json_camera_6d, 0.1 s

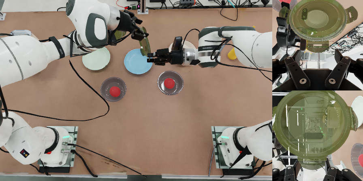R 67 -171 854, -100 2 1, 2 31 95, 54. L 38 -292 771, 72 -5 70, -35 -89 29, 78. Camera 1041, -3 -32 -95
{"right": {"position": [0.067, -0.171, 0.854], "rotation": [-0.012, -0.949, 0.314, 0.017, 0.313, 0.949], "gripper": 0.054}, "left": {"position": [0.038, -0.292, 0.771], "rotation": [-0.607, 0.451, 0.654, -0.346, -0.891, 0.294], "gripper": 0.078}}

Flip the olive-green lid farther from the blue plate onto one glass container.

{"right": {"position": [0.067, -0.171, 0.855], "rotation": [-0.011, -0.947, 0.320, 0.023, 0.320, 0.947], "gripper": 0.014}, "left": {"position": [0.007, -0.307, 0.736], "rotation": [-0.652, 0.400, 0.644, -0.302, -0.916, 0.264], "gripper": 0.078}}
